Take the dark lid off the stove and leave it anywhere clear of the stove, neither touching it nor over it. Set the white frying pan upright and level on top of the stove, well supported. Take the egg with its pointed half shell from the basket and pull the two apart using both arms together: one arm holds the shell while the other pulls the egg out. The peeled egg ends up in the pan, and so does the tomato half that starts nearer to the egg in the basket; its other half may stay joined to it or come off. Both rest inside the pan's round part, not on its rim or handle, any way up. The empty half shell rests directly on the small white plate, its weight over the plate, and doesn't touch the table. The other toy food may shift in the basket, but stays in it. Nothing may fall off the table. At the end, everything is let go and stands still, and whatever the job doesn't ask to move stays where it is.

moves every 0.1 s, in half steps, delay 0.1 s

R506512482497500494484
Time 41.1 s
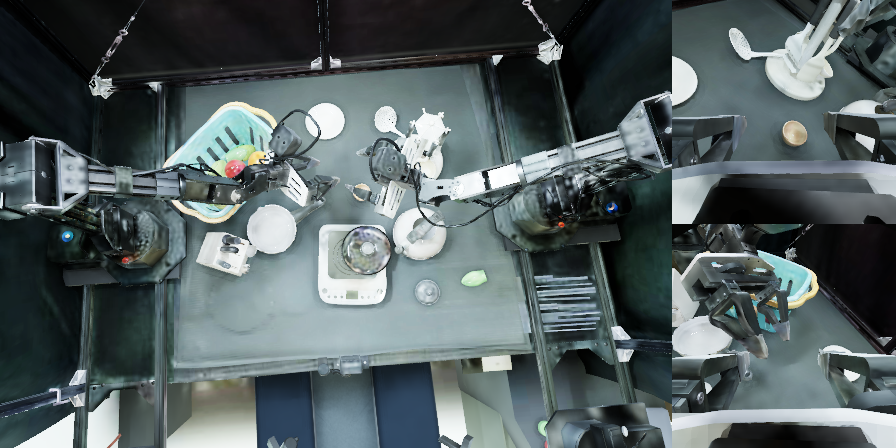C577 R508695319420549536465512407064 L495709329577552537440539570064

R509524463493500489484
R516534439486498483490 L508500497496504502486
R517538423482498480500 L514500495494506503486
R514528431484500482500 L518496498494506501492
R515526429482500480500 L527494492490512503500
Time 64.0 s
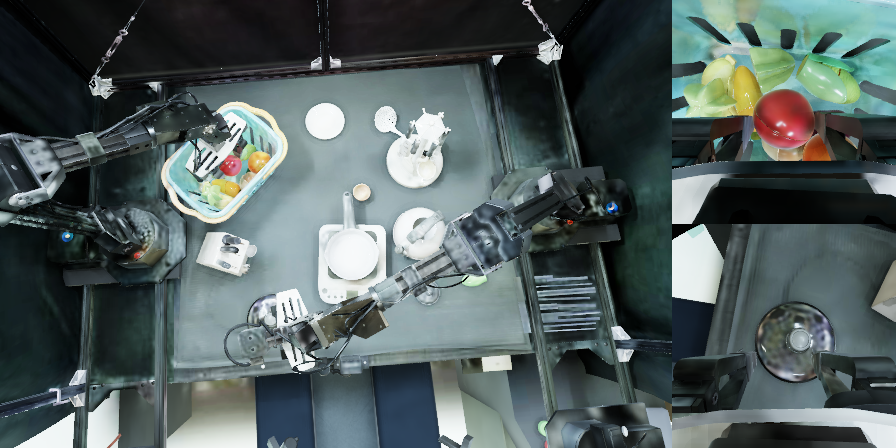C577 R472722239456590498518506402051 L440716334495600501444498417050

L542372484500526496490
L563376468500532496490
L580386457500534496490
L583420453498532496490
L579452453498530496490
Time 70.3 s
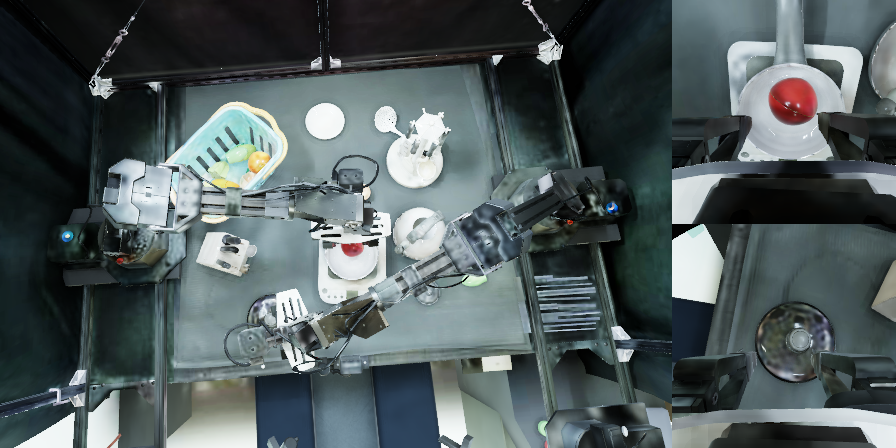C577 R472722239456590498518506402051 L503708289501600496400501498048

L431442532501516490500
L430458540501514490500
L449476531501510494500
L449478531501510494500
L441478531501514494500
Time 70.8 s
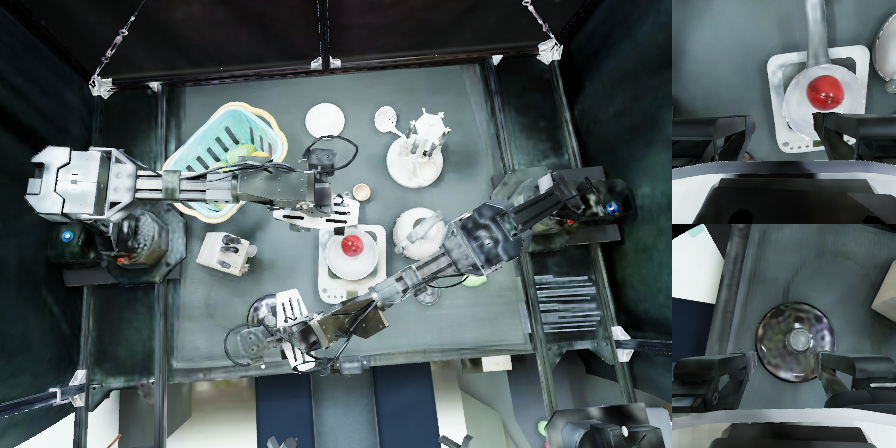C577 R472722239456590498518506402051 L490698294507600496401508511047

L431470532501516492500
L449480528501510494500
L447486527501510494500
L439488531501514494500
L430482538501518492500
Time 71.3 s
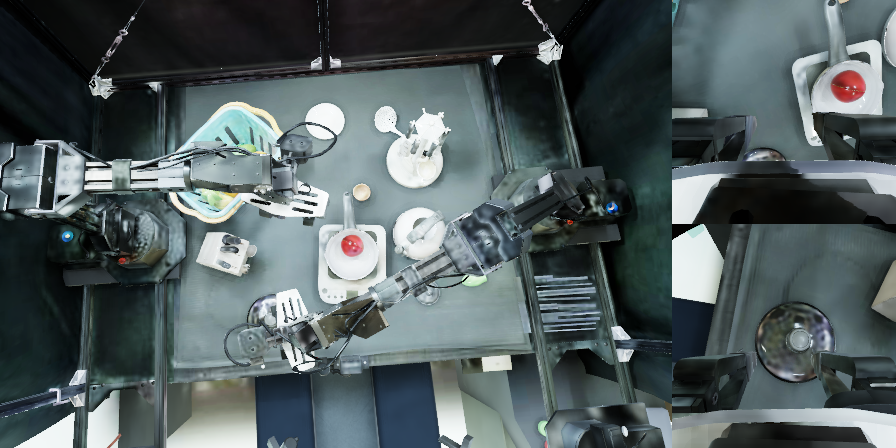C577 R472722239456590498518506402051 L477691299514599496404514525047

L447490531501512494500
L445498531500510496500
L437500532500514496500
L428498542501516494500
L445502535500512496500
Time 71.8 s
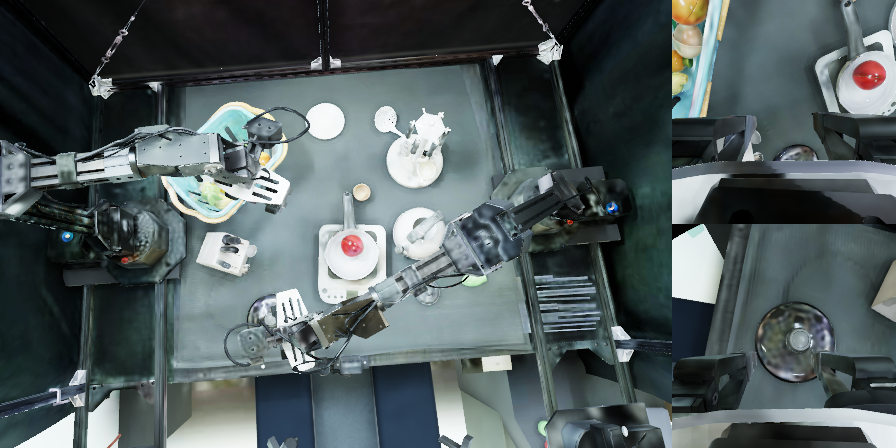C577 R472722239456590498518506402051 L462687306520598495410520539047

L447512535498512496500
L440522539498514496500
L434526546499514494500
L448524537498510496500
L457540536498510496500
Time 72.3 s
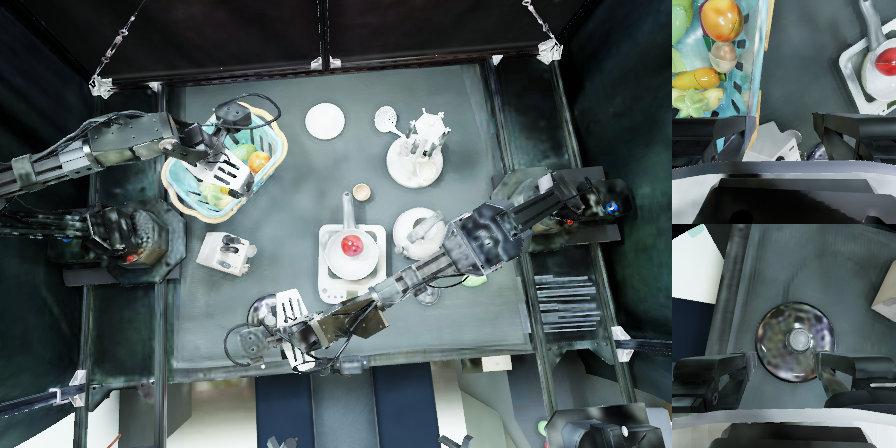C577 R472722239456590498518506402051 L449688314525597494417525550047

L460554539498512496500
L456566546496512496500
L469552535496508498500
L481562528496508498500
L494576524496512498500
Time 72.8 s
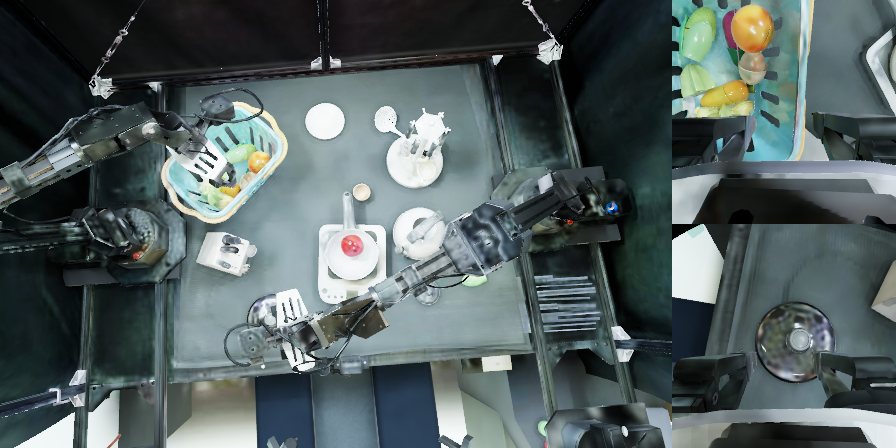C577 R472722239456590498518506402051 L441698321529595493426528561047

L495586528496512496500
L496568522496506498500
L501560514
L505556511494498501500
L507554509494500501500
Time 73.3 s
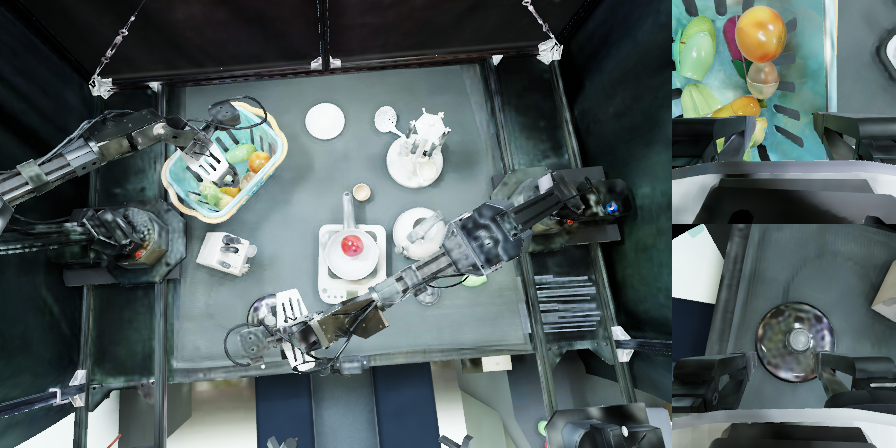C577 R472722239456590498518506402051 L442710326532594491432530567047

L503550508494498503500
L501544508496498504500
L501538506
L501534506
L500532504496498502500
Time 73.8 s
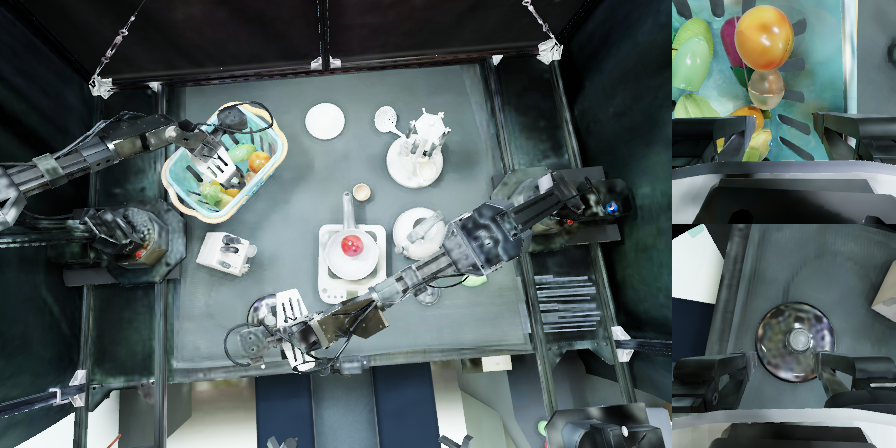C577 R472722239456590498518506402051 L443716327532594491432530567047

L500532504
L500532504494498503500
L498526504494496503500
L496522502496496504500
L496516502496496504500
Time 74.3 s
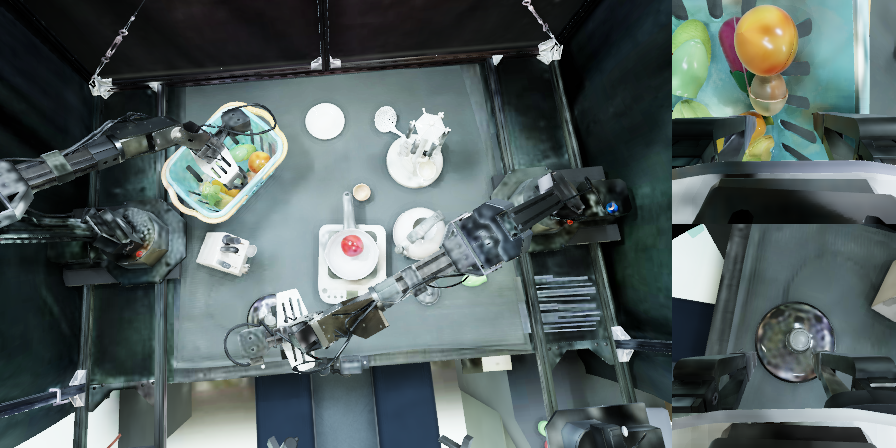C577 R472722239456590498518506402051 L444719328533594491433530568047

L496516500496498504500
L496514500496498504500
L496516502496498504500
L496512502
L498508500
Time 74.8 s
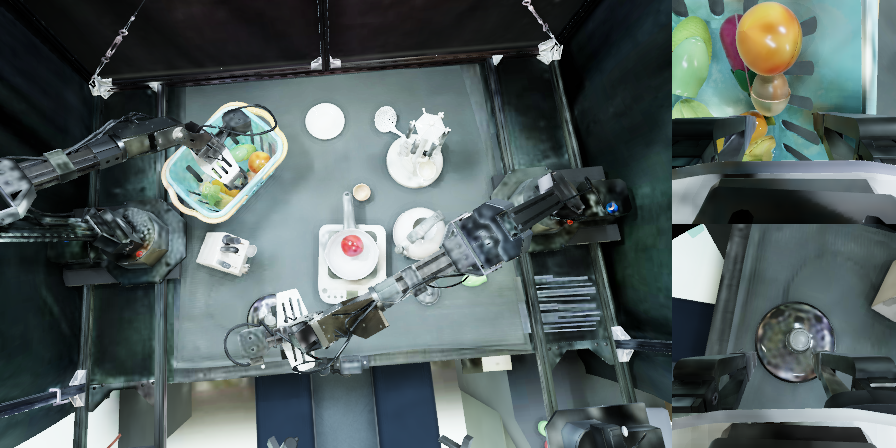C577 R472722239456590498518506402051 L443720328532594489432530567047

L498504500
hold
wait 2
L502512504
L503526510
L505534512
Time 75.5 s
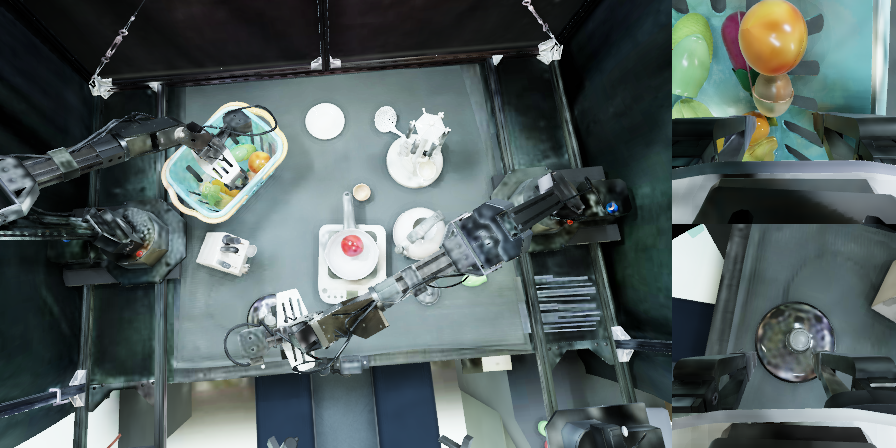C577 R472722239456590498518506402051 L443723328531594489432530567047

L507536515
L505534511
L501532508
L502526504
L502516502
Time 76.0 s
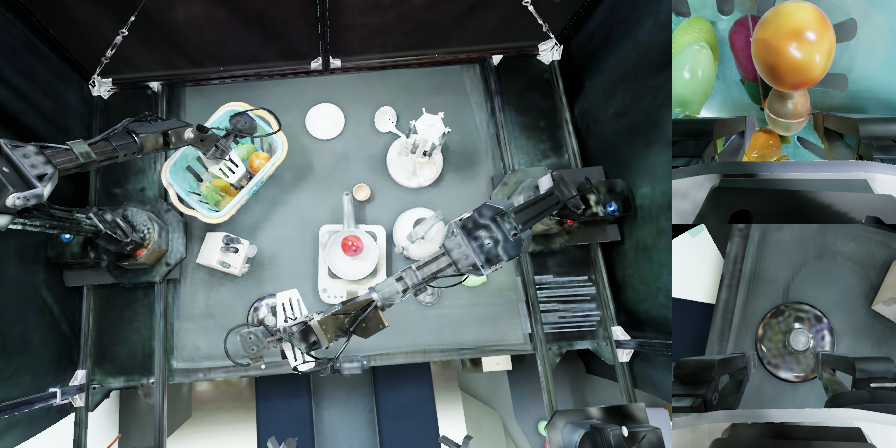C577 R472722239456590498518506402051 L444730331531594489432530567047

L502512502
L500512500
L500514502
L500516502
L502514502
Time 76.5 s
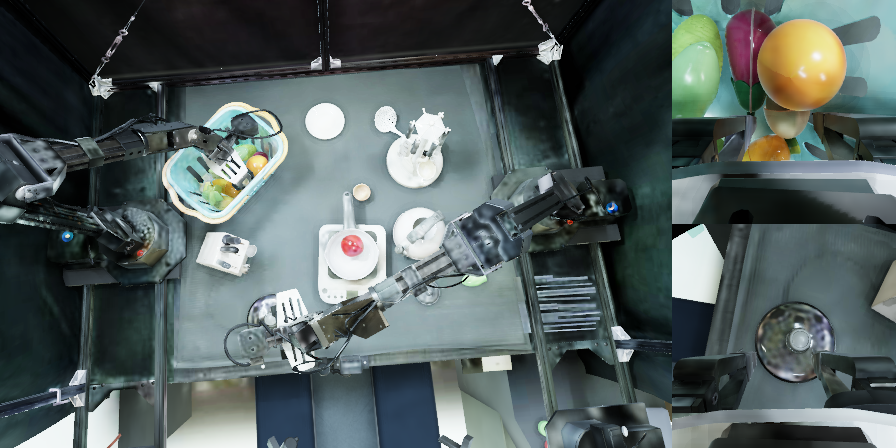C577 R472722239456590498518506402051 L444733332531594489432530567047

L500510500
L500504498
hold
hold
hold
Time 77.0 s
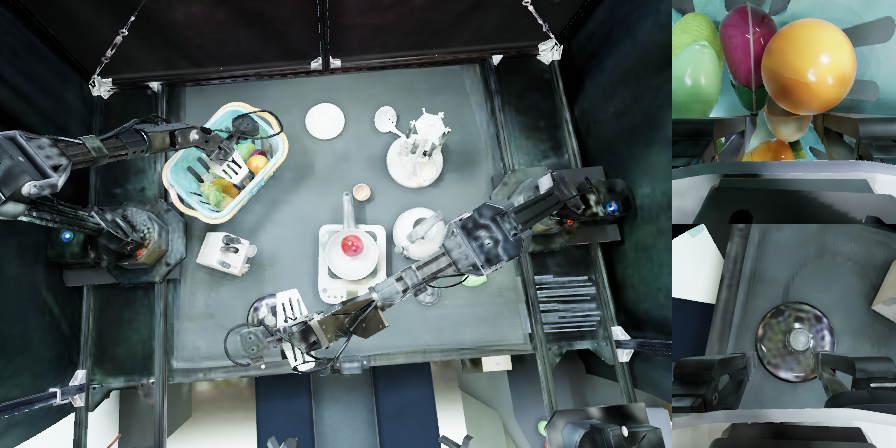C577 R472722239456590498518506402051 L444734332532594489432530566047

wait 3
L500500498500500500460
L500500498500500500460
L500500500500500500463
L500500500500500500463
L500500500500500500463
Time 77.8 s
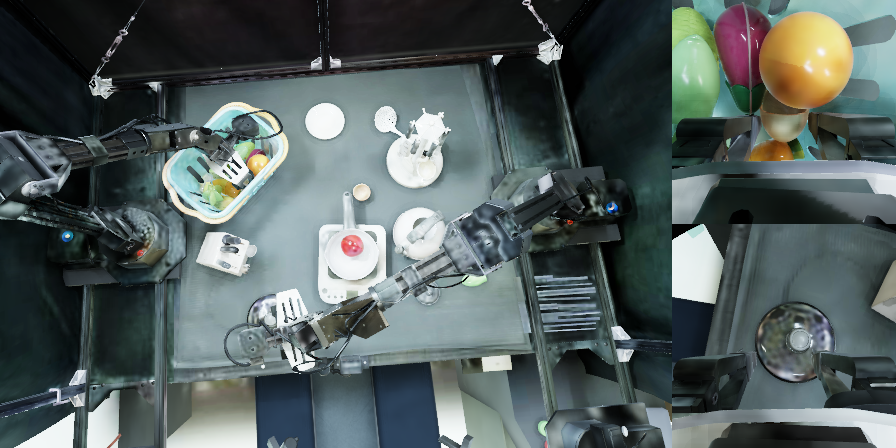C577 R472722239456590498518506402051 L444734332532594489432531566038

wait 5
R501492514502496502500 L498484496
R499488528502494504500 L495470491
R501472552503492508500 L495456489
R497464574505490512500 L495450488
R497466572503490512500 L499456492
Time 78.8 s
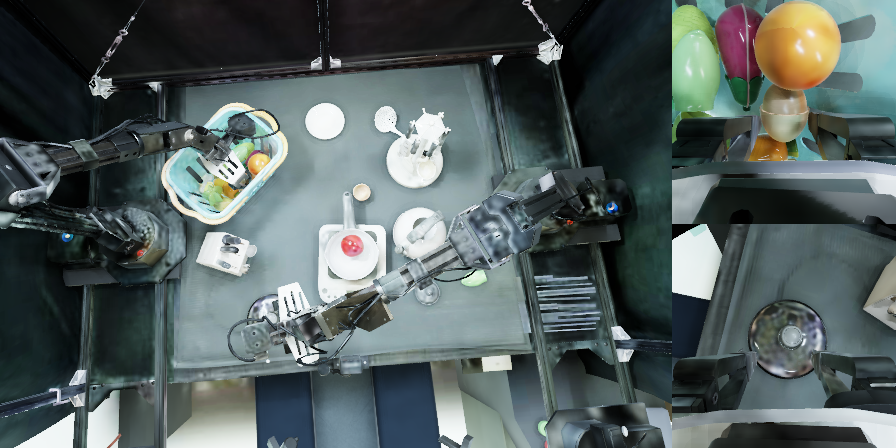C577 R473719245453588497524509403051 L443729329531594489431531566038

R497468572505488512500 L501452494
R503468573505486512500 L502444496
R503464575505484514500 L503438494502502496490
R501476554503492510500 L504454500
R501478554503490510500 L505456509501510490490
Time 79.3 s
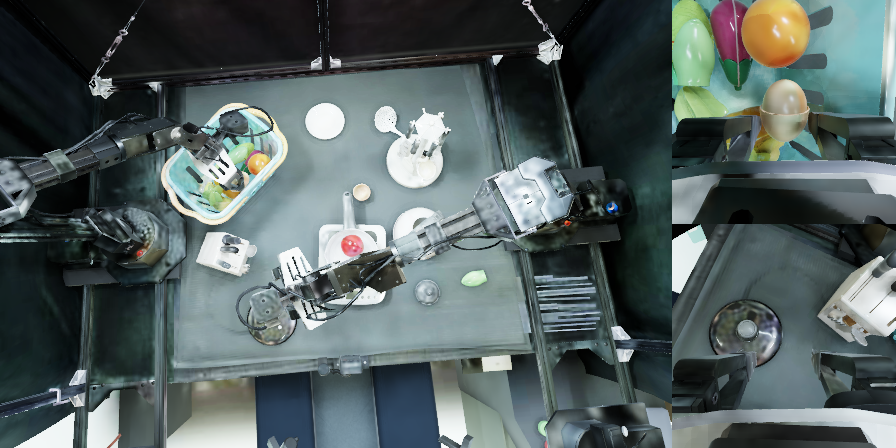C577 R473712261444583495532516406051 L441720327531594488432531567038

R505478561505486511500 L507452515499516484490
R504466569505482514500 L504442522500518480490
R501480556503492508500 L504456520501510484490
R501480556503492510500 L510458519499510484490
R503478558505486511500 L516454520500514482490
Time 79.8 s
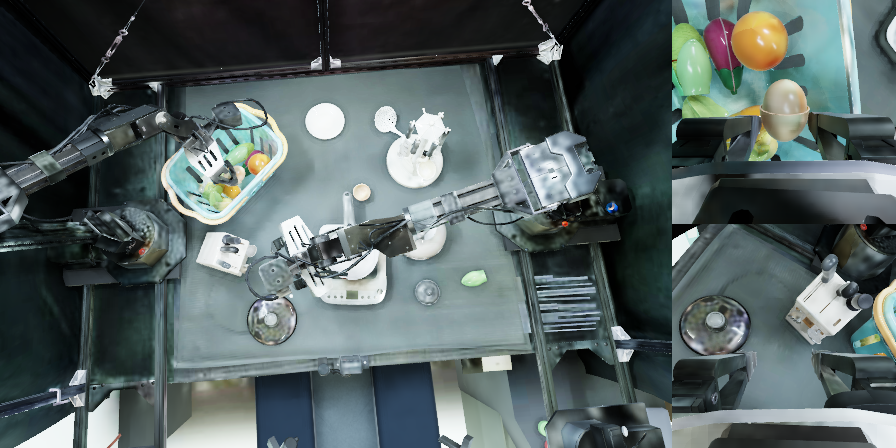C577 R474706273438578493540523412051 L441713328538591483445537574038

R502470568505482514500 L520448524500518478490
R499482554501490510500 L514462519499510484490
R499482556499492510500 L518466518497510486490
R503482558503486510500 L522462518498516482490
R502474568503484514500 L526456522498520478490
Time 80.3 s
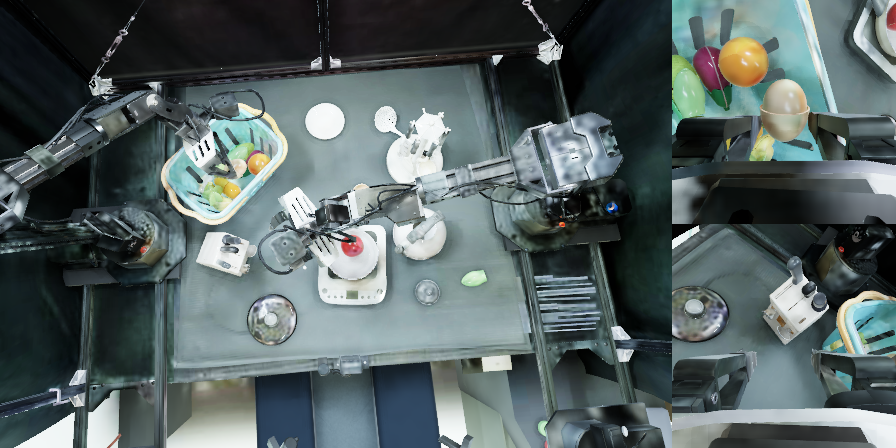C577 R475699285432572487550533420051 L444706330545586476460544580038

R499484556499494508500 L520468518499512484490
R501486554499494508500 L523466516499510484490
R503484556501486510500 L529462517500516482490
R504476569503484512500 L532456521498520480490
R501488556497494508500 L524468518497512484490
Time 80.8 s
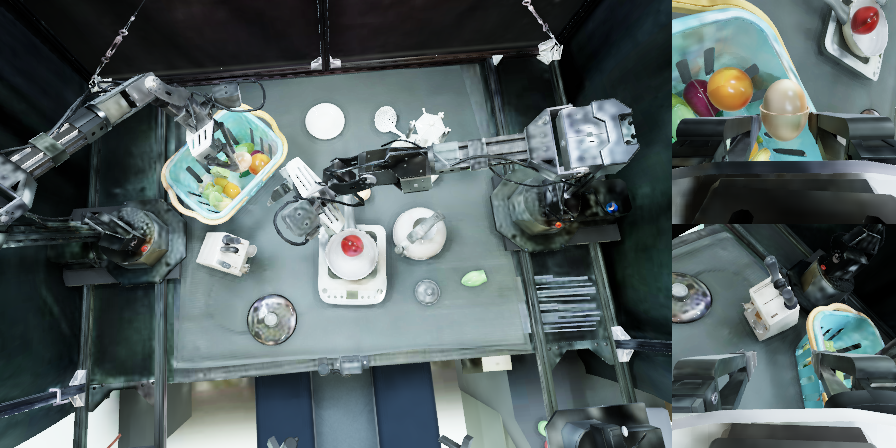C577 R476692300426565482556543429051 L448700332551580468477549584038

R501490554495494508500 L526464518499512484490
R501488554499488508500 L532458519500514482490
R500482570499486510500 L540450520498520478490
R499492558497494506500 L529462517499512484490
R493492558495492508500 L517474514501504490490
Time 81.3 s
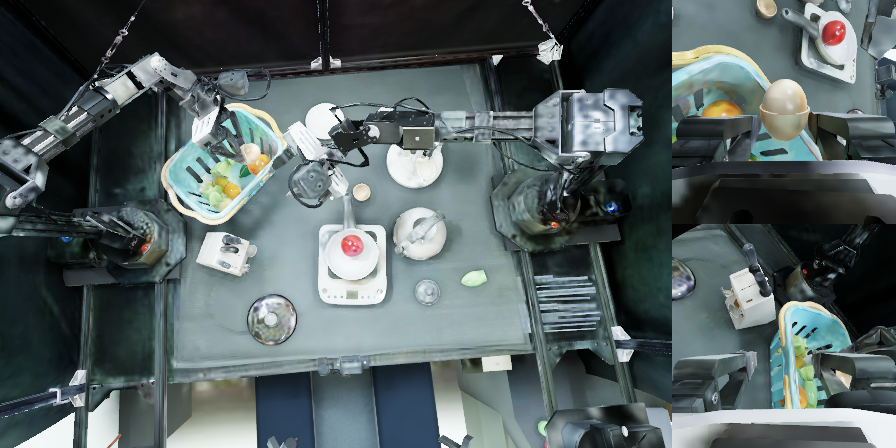C577 R477688314423560478558550435051 L454694334555574460492552585038

R487490559499488510500 L509484513501500494490
R484492569499488510500 L507486511
R487506559496494504500 L505488512
R484516547496494502500 L505488511
R481524536496494502500 L503490508
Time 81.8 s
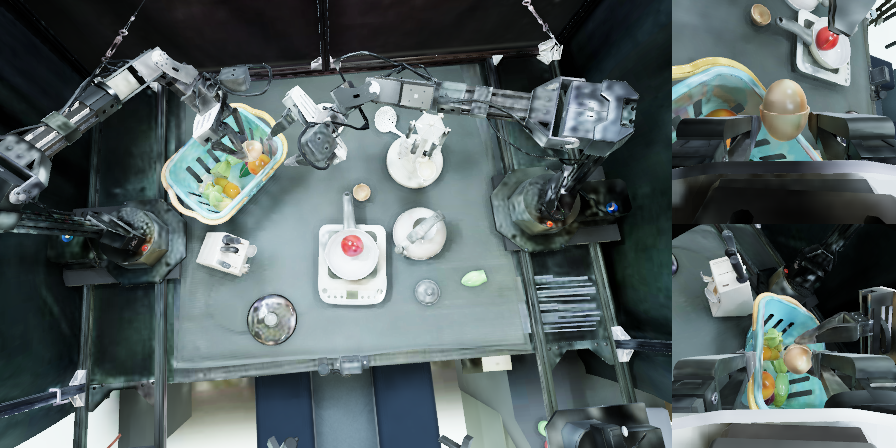C577 R475684326421555473559557442051 L455693336556573460493552585038

R479526532496494502500 L504494504
R481526532496496502500 L502496502
R483524529
R486524523494498499500
R488522521494498499500
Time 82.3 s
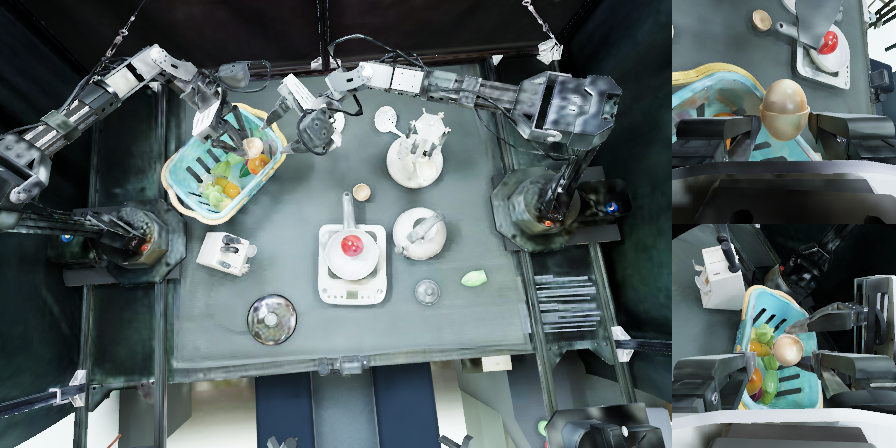C577 R473685332420553470559559446051 L455692336557572461494552585038

R488522519496498500500
R488524521
R488522519494498497500
R489522513494498497500
R493520509
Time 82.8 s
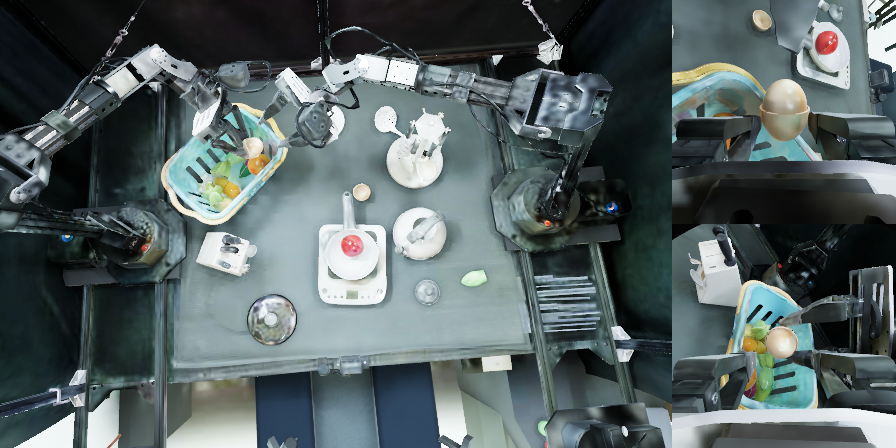C577 R472686335420552469560560447051 L455692336557572461494552585038

R494520503
R494518501494500497500
R494520501494500497500
R494520501494500497500
R498516504
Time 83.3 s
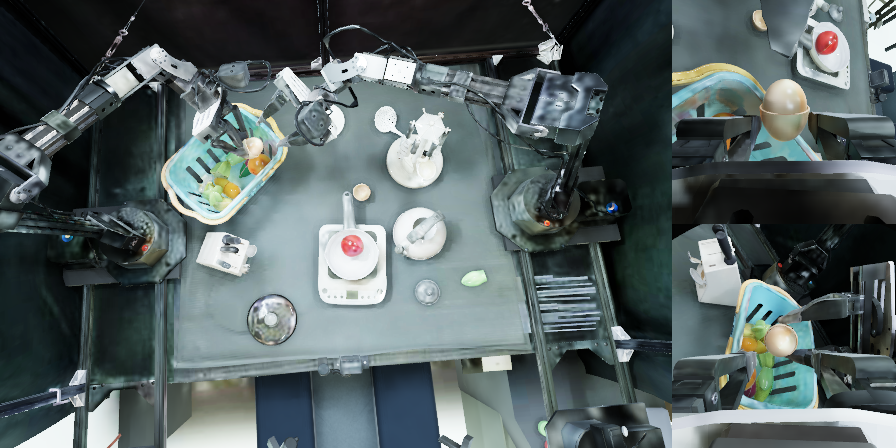C577 R471687335421552468560559447051 L455692336557572461494552585038

R498506504
R500504504
hold
hold
hold
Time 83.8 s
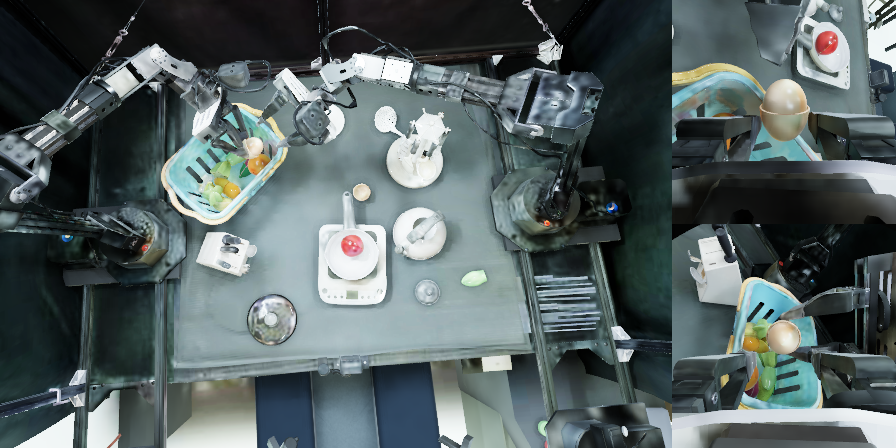C577 R471688336421552468560559446051 L455692336557572461494552585038

hold
R493506493500504504500
R485510487499506510500
R480520482499506510500
R480522474499504508500
R482522472498502504500
R484520474
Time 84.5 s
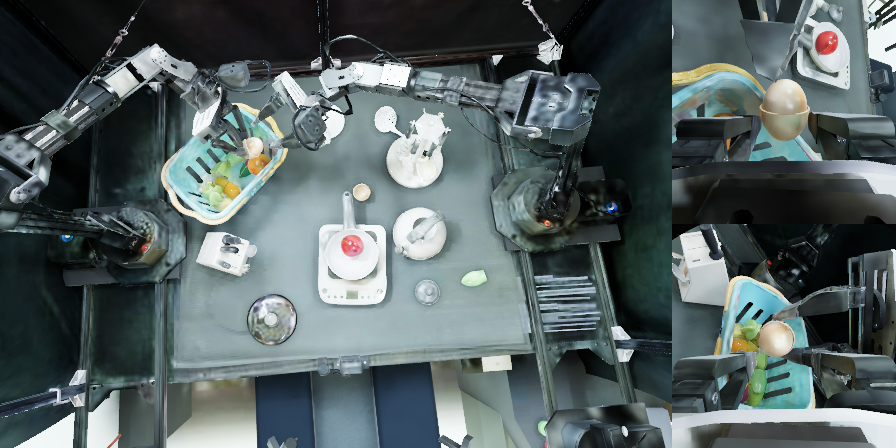C577 R467690335416546472553563444051 L455692336557572461494552585038

R486518479
R486514481
R484510480
R484508480
R488504483
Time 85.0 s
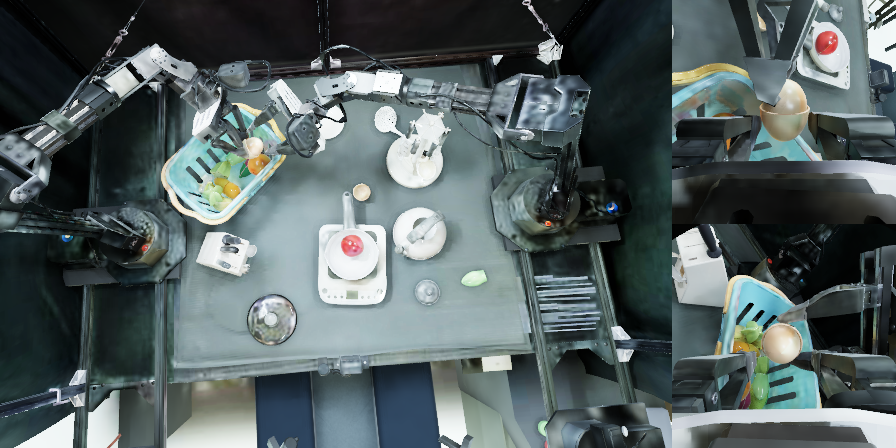C577 R464693334416546472553563443051 L455692336557572461494552585038

R493502483
R495500484
R497498486
R497500486
R497500486
R497500488
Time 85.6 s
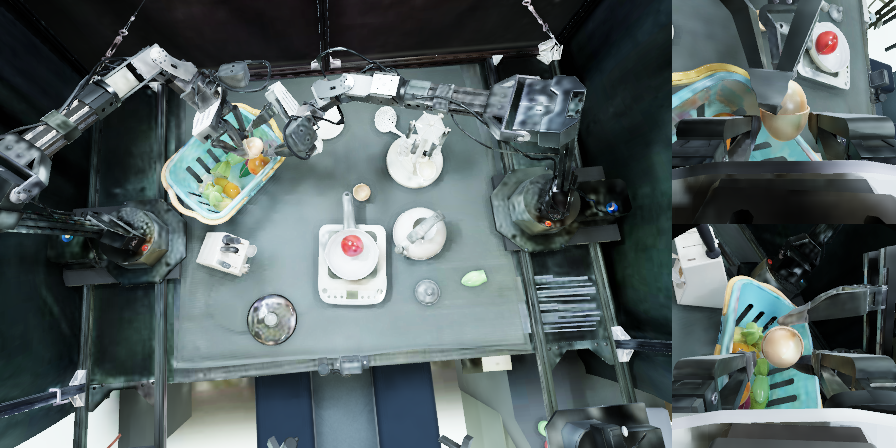C577 R463693333416546471553563443051 L455692336557572461494552585038

R499500494
hold
hold
R500498500500500500460
R500498500500500500460
